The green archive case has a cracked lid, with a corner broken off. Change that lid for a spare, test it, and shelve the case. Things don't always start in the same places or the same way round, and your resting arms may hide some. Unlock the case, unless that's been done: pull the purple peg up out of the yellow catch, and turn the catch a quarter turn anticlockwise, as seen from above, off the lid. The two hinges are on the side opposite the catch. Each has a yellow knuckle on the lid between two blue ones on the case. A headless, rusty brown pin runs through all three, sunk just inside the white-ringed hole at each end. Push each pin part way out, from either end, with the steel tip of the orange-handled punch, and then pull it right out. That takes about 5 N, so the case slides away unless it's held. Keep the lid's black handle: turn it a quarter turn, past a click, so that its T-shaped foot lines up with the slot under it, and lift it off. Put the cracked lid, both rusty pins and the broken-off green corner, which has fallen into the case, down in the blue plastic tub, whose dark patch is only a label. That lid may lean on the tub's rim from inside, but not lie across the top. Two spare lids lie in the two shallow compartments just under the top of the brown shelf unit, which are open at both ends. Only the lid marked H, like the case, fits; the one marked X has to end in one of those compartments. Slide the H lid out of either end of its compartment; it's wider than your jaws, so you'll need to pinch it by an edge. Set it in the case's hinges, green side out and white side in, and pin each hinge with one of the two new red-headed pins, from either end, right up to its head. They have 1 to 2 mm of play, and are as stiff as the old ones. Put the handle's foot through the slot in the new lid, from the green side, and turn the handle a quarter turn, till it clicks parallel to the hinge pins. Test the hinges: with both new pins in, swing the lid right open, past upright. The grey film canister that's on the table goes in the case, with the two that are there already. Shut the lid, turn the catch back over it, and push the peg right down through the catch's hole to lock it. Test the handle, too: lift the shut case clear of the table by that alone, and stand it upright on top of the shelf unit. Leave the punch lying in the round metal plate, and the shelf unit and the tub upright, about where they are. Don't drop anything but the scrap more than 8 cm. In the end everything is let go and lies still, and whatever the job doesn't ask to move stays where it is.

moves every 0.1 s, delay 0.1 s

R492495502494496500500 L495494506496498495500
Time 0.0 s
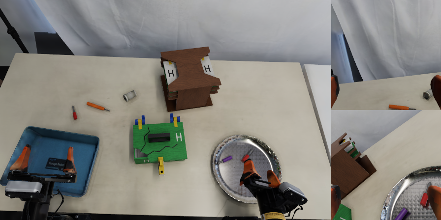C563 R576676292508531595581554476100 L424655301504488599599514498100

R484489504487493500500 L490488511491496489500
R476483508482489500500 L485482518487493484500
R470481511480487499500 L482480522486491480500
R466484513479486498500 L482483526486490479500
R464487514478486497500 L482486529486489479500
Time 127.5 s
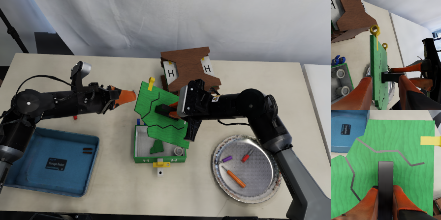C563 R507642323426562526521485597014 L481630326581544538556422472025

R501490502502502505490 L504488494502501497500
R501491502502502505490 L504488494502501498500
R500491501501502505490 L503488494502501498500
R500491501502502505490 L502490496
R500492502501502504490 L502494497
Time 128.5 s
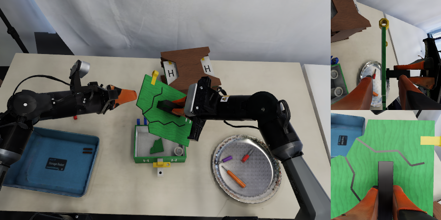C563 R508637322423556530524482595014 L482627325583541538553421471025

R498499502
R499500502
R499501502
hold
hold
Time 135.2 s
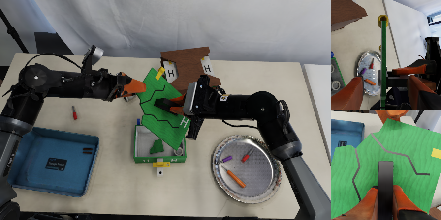C563 R507635323421553531525482595014 L486627330585547524552420471045

R503506500 L491494508503496500500
R502505500 L493494506503496500500
R500504499 L497496504502498500500
R500503499 L498497502
R500502499 L499497500
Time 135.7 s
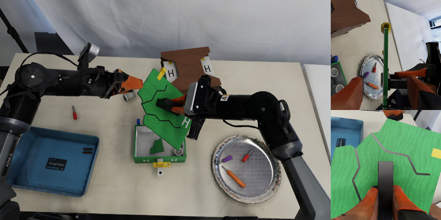C563 R508636323422555531525482595014 L484626332584547527554421471045

hold
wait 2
L503502499
L506506498500501499500
L509510498
L512512498
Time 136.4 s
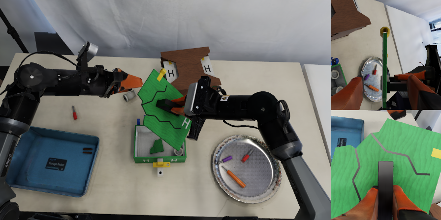C563 R508636323422555531525482595014 L484626332584547529554421471045

L515511499
L516509500
L512507500
L511508501498502499500
L511510502498502499500
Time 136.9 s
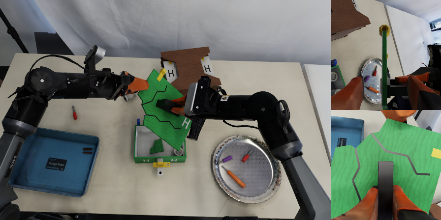C563 R508636323422555531525482595014 L488628332584546529554421470045

L513511503497502499500
L511511503498502499500
L511511503498502499500
L511510503
L511510502497501499500
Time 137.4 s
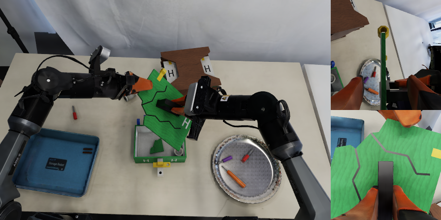C563 R508636323422555531525482595014 L490629333584546529553421469045

L508510501497501500500
L506509500497501500500
L505508500497501500500
L505509500497501500500
L504509500497501500500
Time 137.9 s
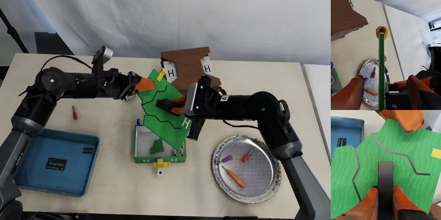C563 R508636323422555531525482595014 L492630333584545529553421469045

L503507500
L502505500
L502502500
hold
hold
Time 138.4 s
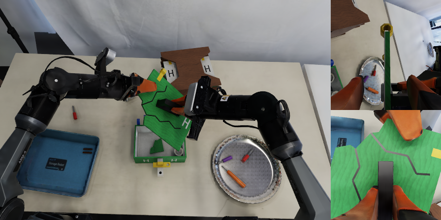C563 R508636323422555531525482595014 L493632334584547527553421471045

hold
hold
L500499500500500500460
L500500500500500500460
L500500500500500500469
L500500500500500500489
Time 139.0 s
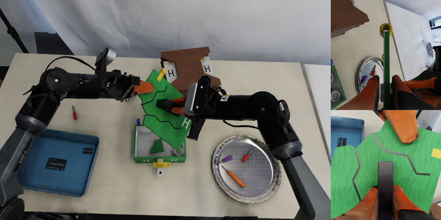C563 R508636323422555531525482595014 L493632334584546527553420471008

L500500500500500500495
L500500500500500500495
L500500500500500500495
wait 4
R500500500496506502490
R500500501492512504490
R500500501488517506490
R501499502487520507490
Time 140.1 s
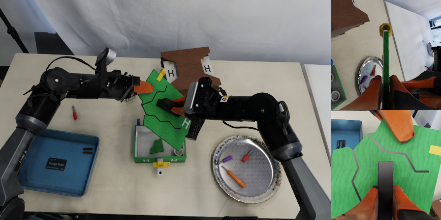C563 R508637323423555533532488594014 L493632334584546527553420471006

R501499502487521507490
R501499502487522508490
R501499502486522508490
R501499502486522508490
R501499502486522508490
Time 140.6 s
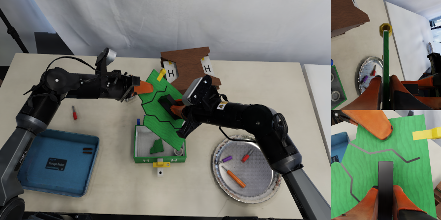C563 R508637324429555544557509582014 L493632334584547527553420471006

R502499501487522508490
R502499501487521508490
R502499502487521508490
R502499502487521508490
R501498502487521507490
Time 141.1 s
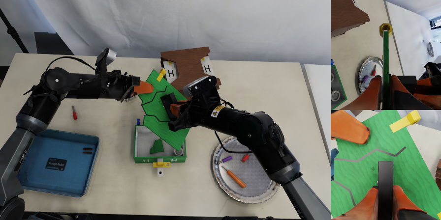C563 R509637324437558552576531558014 L493632334584547527553420471006

R502498501487521507490 L500498499
R502498501488521507490 L500498499
R502498502488521507490
R501498502487521507490 L499498500
R501498502487521507490
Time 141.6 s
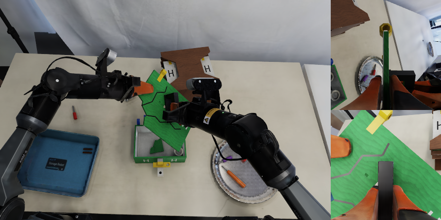C563 R509637324447562558584547526014 L493632333584547526553420471006

R501499501487521507490
R501499501487521507490
R501499501487521507490
R501499501487520507490
R501499501487520507490
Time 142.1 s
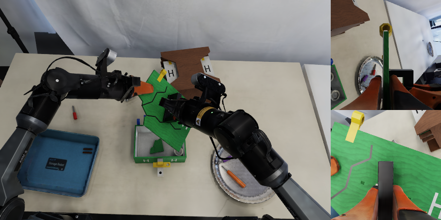C563 R509638324458569559581557491014 L493632333584547526553420471006

R501499501488519506490
R501499501490517505490
R500499501494511503490
R500499502498505501490
hold
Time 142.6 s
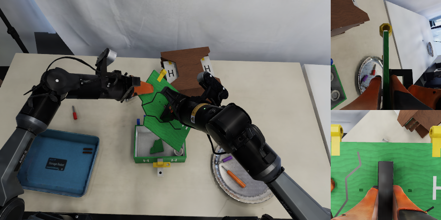C563 R510638324465575556571561464014 L493632333584547526553420471006

R500499502
R501497501
R502495500
R505492499
R506490498
R509485496
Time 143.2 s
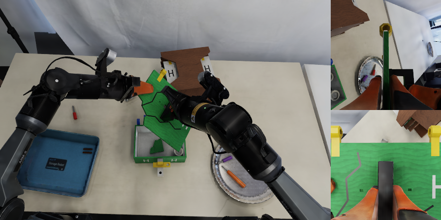C563 R510637323466575556571560463014 L493632333584546527553420471006

R512481494
R515477493
R515477492
R511484494
R507491496
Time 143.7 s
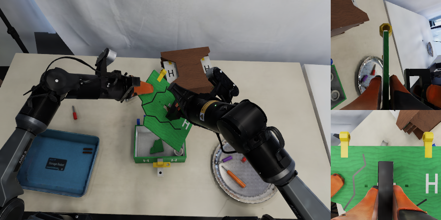C563 R514630321466575557571560463014 L493632333584546527553420471006

R504495498
R503496499
R502497500
R501498500
hold
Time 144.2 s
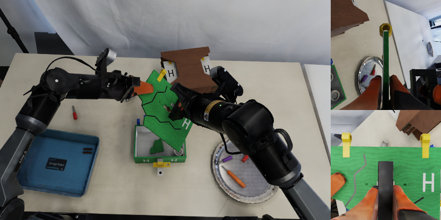C563 R515629320466575557571560464014 L493632333584546527553420471006

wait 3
R514498504501504500490 L493508495502501506495
R529497509501509501490 L486515490504501512495
R530498509501509501490 L485516489505501513495
R534500508500510500490 L482519486505502515495
R537501507500511500490 L479522485505502516495
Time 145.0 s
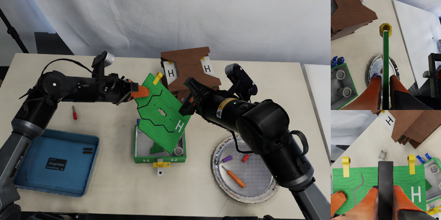C563 R523627323469573561567562460014 L489634332580553529560427467006

R538502507500512500490 L478522485505502516495
R540502504500513500490 L476523485505502518495
R542503503500513500490 L474523485505502518495
R541503502500513500490 L474522485505501518495
R543503500500514500490 L473521485505502518495
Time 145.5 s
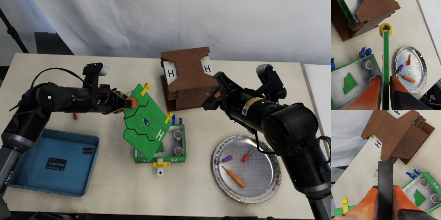C563 R539625324479571567559564450014 L480641327568566533573444460006

R543503498500514500490 L471521485505502519495
R541503497500514500490 L472519486504502518495
R541504496500514500490 L467520485505502520495
R540504495500514500490 L463521484506502522495
R530505496500510500490 L471517488504501518495
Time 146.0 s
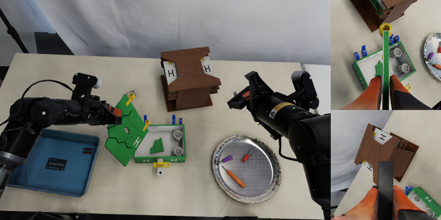C563 R556624323492570571548566442014 L469647322552576538583466455006

R516505497499506500490 L468516488504501519495
R506505499 L464516487505501520495
R502505501 L470514489504501517495
R502505501 L466513489504501519495
R502505500 L462513489505501521495
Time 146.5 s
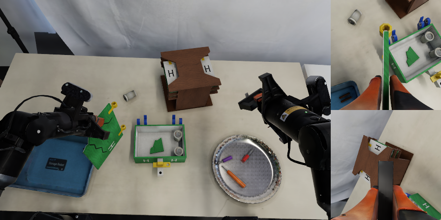C563 R562624322496569572544566439014 L456651318533583545588490453006

R501505500 L468511490504501517495
R501505500 L465510490504501519495
R501504501 L461509489505501521495
R501502501 L467507491504501518495
L463509491503501520495
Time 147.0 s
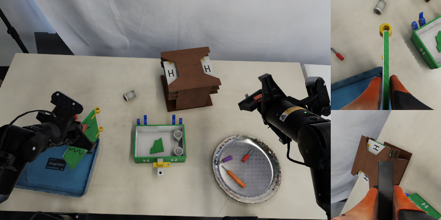C563 R562625322496570572543566438014 L443654315515584551587514452006

L460510490503500522495
L467509491502500518495
L464511491500500520495
L461514491499501523495
L468512492499501519495
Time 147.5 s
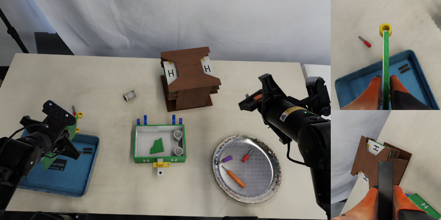C563 R562625322497570572543566438014 L430656312496583555581535453006

L465511491499501521495
L462510490499501523495
L461515490499501524495
L462517492498502523495
L471524495499502516495
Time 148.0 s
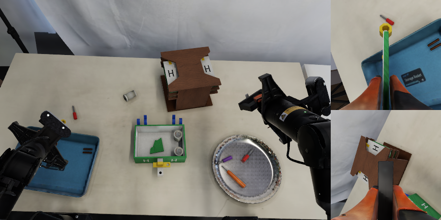C563 R562625322497570571543565438014 L417661308474580555569555452006

L479528500500502509495
L483532502501501505495
L485533503501501504495
L487532502501502504495
L487530502501502503495
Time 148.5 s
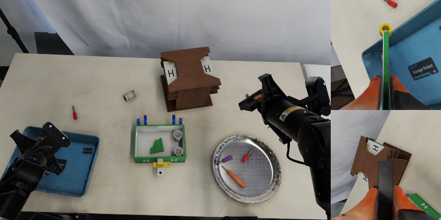C563 R562625322497570571543565438014 L410674308468578555563560451006

L489525502501501503495
L491520502500501503495
L494513502500501503495
L495507501
L496505500499501503535
